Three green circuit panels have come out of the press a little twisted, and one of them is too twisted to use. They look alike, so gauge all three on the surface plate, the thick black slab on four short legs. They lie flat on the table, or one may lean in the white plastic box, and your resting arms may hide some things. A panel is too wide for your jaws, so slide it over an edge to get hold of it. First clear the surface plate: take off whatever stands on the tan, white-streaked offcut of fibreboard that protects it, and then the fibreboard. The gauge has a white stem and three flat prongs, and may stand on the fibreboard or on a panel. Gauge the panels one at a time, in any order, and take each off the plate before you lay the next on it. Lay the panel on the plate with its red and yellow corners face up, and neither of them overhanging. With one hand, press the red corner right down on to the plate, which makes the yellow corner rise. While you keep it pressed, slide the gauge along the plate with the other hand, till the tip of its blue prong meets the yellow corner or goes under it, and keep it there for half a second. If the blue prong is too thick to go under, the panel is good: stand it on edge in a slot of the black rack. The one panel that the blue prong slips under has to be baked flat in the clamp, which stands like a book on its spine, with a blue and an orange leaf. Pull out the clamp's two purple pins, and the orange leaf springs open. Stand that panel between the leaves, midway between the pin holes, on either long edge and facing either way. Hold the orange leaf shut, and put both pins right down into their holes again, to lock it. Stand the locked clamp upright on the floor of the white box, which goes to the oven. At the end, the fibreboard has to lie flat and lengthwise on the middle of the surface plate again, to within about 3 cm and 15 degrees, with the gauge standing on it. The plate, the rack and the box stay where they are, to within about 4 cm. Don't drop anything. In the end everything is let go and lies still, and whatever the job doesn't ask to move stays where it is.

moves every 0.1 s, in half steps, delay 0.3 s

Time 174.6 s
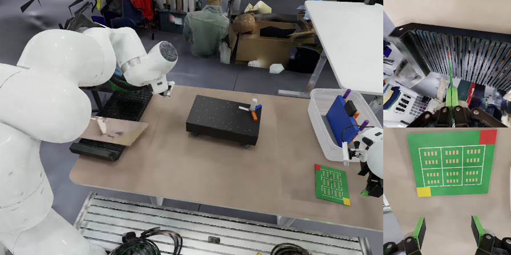C549 R642686348505600499528499596075e619563246 L438669457451576542479537409003e427572329

hold
hold
L501504506
L502510508
L502510508
L502508508500500498497
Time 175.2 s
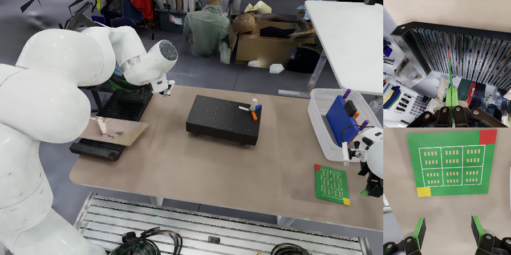C549 R642686348505600499528499596075e619563246 L438669458451576543479537410003e427572329

L502506508
L501510506
L501510506
L501508504
L499506504
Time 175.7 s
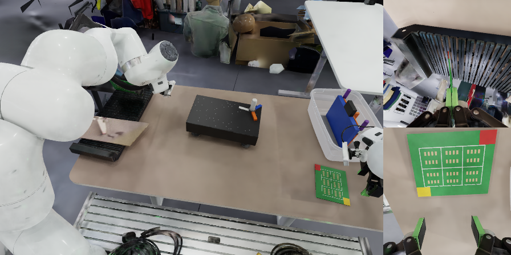C549 R642686348505600499528499596075e619563246 L438671459452576543479537410003e428573331

L501508504
L501510506
L501510506
L501514504
L500500500
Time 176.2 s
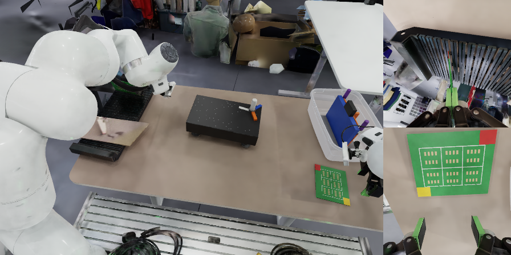C549 R642686348505600499528499596075e619563246 L438673460452576543479537410003e428574332

hold
hold
hold
hold
L500504500
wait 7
L500512498
L499512494
L498510492
L498506490
L498504490
L498502488
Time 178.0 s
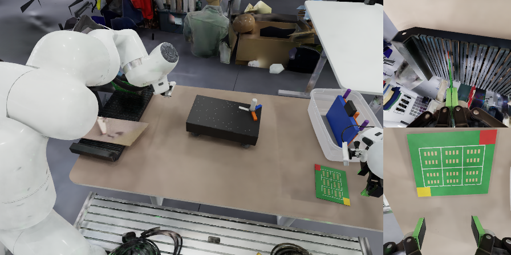C549 R642686348505600499528499596075e619563246 L438673461452576543479538410003e429574332

L500500498489500504497
L502498510479500506497
L506498521473498507497
L509498525473498507497
L508500523477498506497
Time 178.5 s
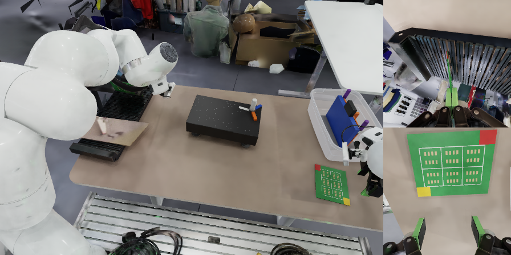C549 R642686348505600499528499596075e619563246 L438673460451578540478533408003e429574333

L508500521480500504497
L506502519484500503497
L505500515486500503497
L507500517487498505497
L507502515487498505497
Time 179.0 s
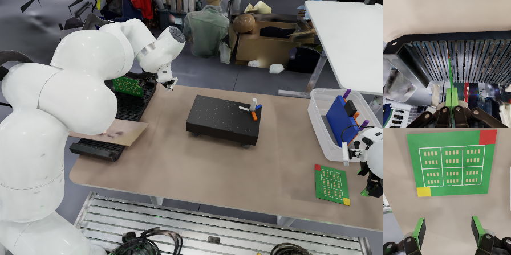C549 R642686348505600499528499596075e619563246 L439673464446581524477513403003e434581342

L505502515488500502497
L504502509
L503502504
L502502502
L502504502
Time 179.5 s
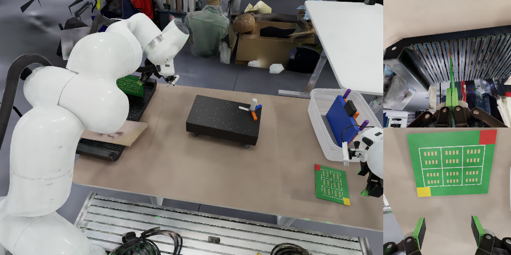C549 R642686348505600499528499596075e619563246 L440672468444582513477500403003e437588349

L500500500
hold
hold
hold
hold
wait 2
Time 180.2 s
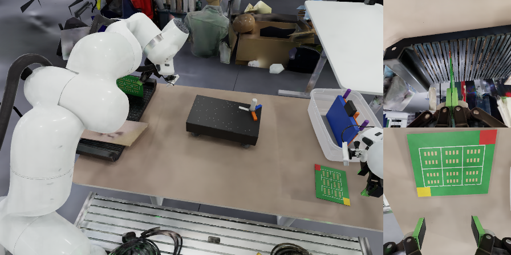C549 R642686348505600499528499596075e619563246 L440672468444582513477500403003e437589349

hold
L500500500500500500514
L500500500500500500510
L500500500498500500509
L500496500
L500496500
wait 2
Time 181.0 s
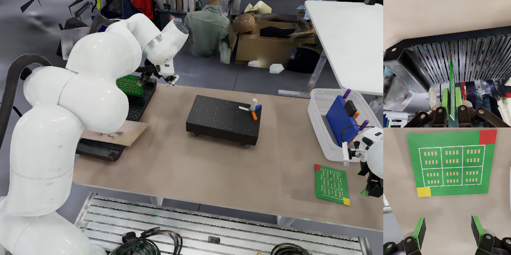C549 R642686348505600499528499596075e619563246 L440673468444582513477500403013e437589349

hold
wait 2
L508486498500500500514
L518474497500500500514
L523466494500500500511
L521468492
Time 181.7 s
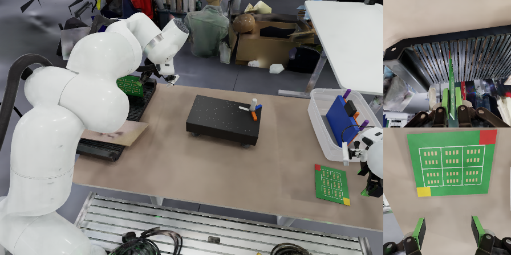C549 R642686348505600499528499596075e619563246 L440672468444582512477499403014e437589349

L517472495
L519472494
L513482495
L504494497
L496502501
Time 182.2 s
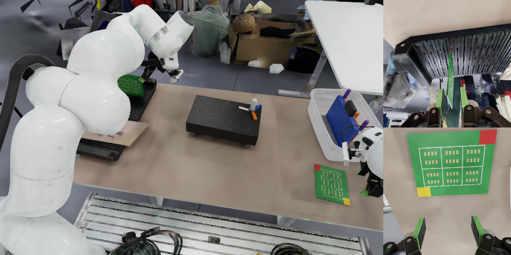C549 R642686348505600499528499596075e619563246 L445665467444582513477499403027e438588348

hold
hold
hold
R498534500
R496568501
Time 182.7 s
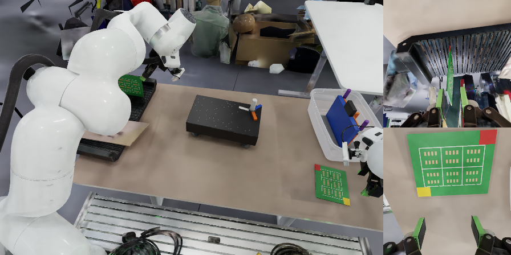C549 R642686348505600499528499596075e619563247 L446663466444582512477499403027e439588348

R498578502
R501558504
R501520504
R498506500
hold
hold
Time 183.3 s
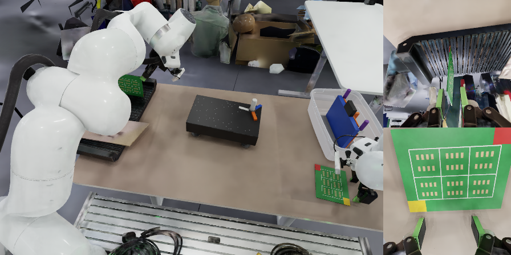C549 R642699348505600499528500596075e619562257 L446663466444582512477499403027e439588348

hold
R500502500
R500504500
R500506500
R500508500
R500510500
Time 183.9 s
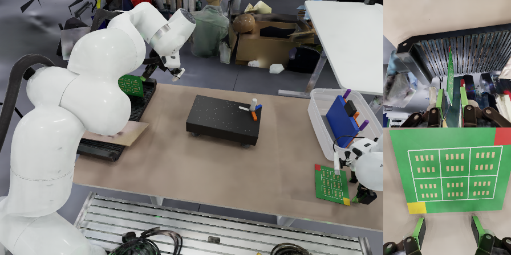C549 R641700348505600499528500596075e620562258 L446663466444582512477499403027e439588348

R502510502
R500500500
hold
hold
hold
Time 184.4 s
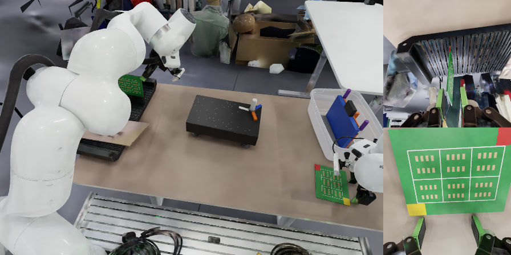C549 R641701348505600499528499596075e620562259 L446663466444582512477499403027e439588348

R494500501
R489502504
R485502505
R485502505498498500500
R485502507498496500500
R485502507498494500500
R485502507
R487502507500496502500
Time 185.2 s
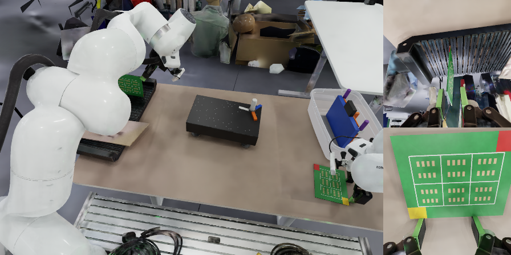C549 R639701349505600499527499596075e619562259 L446663466444582512477499403027e439588348

R485502507500494500500
R485502507
R485502507500496500500
R487502509498496500500
R485502509498494500500
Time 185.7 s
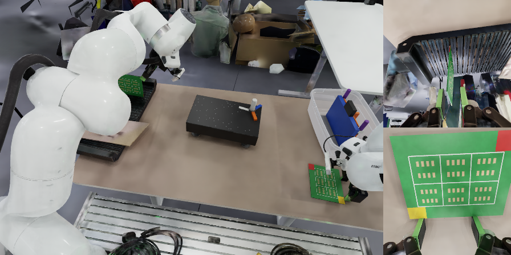C549 R635701351505600499523500597075e619562260 L446663466444582512477499403027e439588348

R485502509
R485502505500496502500
R487502505500496502500
R485502505500494500500
R483502505
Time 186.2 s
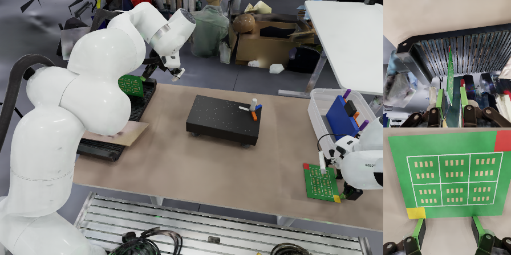C549 R631701352505600499519500598075e619562261 L446663466444582512477499403027e439588348

R485502507500496500500
R487502507500494500500
R487502507500494502500
R485502507498496502500
R485502507498496500500
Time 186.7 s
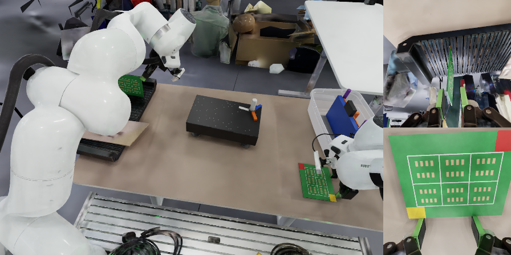C549 R628701354506600500515500599075e618562262 L446663466444582512477499403027e439588348

R485502507500494500500
R488502502
hold
hold
hold
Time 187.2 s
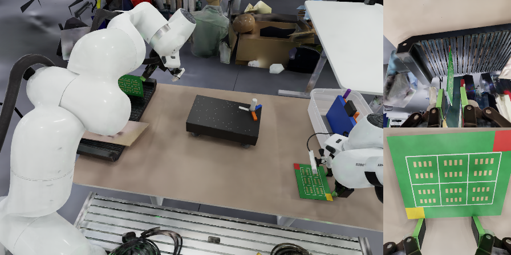C549 R624701355505600500510500599075e618562263 L446663466444582512477499403027e439588348

R494502501
R488502502498496500500
R483502505
R483502505500496500500
R485502505500496500500
R484502503500494500500
R485502505
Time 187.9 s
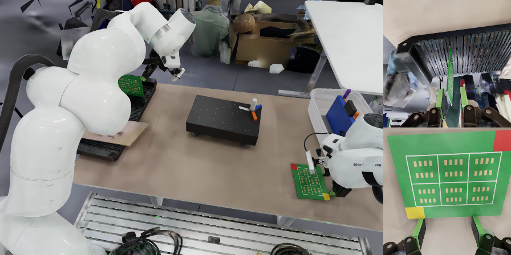C549 R622701355505600500508500600075e618562264 L446663466444582512477499403027e439588348

R485502505500496500500
R485502505500496500500
R483502505500494500500
R483502505
R483502505498496500500
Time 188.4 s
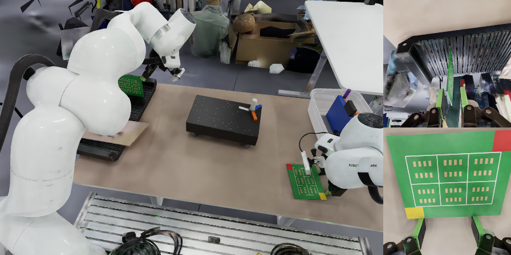C549 R618701356505600500504500600075e617562264 L446663466444582512477499403027e439588348

R485502505498496500500
R484502503500494500500
R484502503
R482502503500496500500
R482502503498496500500
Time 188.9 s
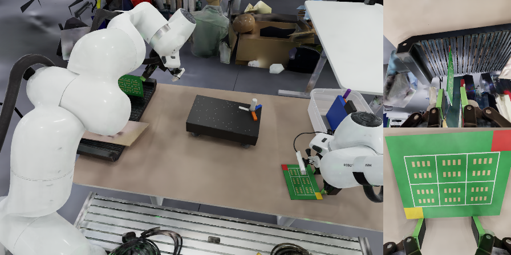C549 R615701357505600500500500600075e617562265 L446663466444582512477499403027e439588348

R484502503498494500500
R484502503
R484502501500496500500
R482502501500494500500
R482502503
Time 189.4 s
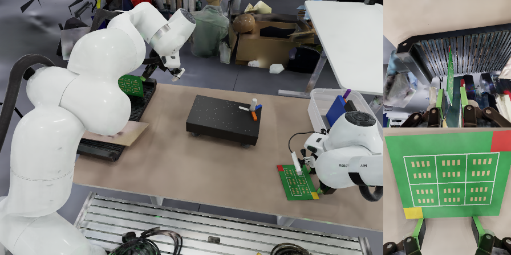C549 R611701358505600500495500600075e616562266 L446663466444582512477499403027e439588348

R484502503500496500500
R484502503500496500500
R484502503500494500500
R484502503
R482502503498496500500
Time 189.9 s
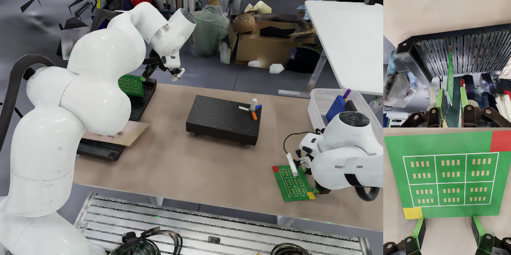C549 R607701358505600501491500600075e616562266 L446663466444582512477499403027e439588348

R482502503498496500500
R482502503500494500500
R484502501
R484502499500496500500
R484502499498496500500
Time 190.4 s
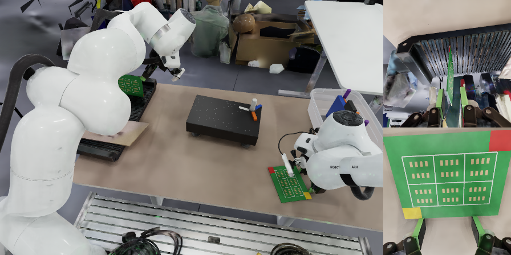C549 R603701359505600501486500599075e615562267 L446663466444582512477499403027e439588348

R482502501498494500500
R482502501
R484502501500496500500
R484502499500494500500
R484502499
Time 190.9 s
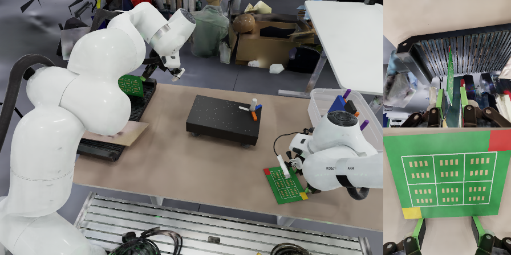C549 R599701359505600501482500598075e614562268 L446663466444582512477499403027e439588348

R484502501500496500500
R484502501500496500500
R482502501500494500500
R488502502
R496502503
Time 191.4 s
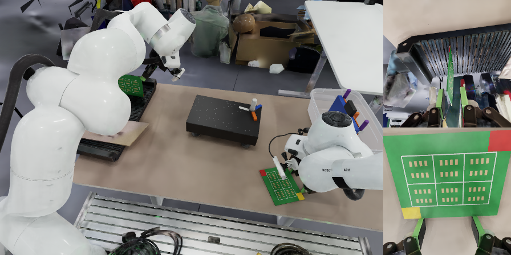C549 R595701358505600501478500597075e614562268 L446663466444582512477499403027e439588348

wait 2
R494502501
R488502500500496500500
R482502499
R479502498498496500500
R482502499498496500500
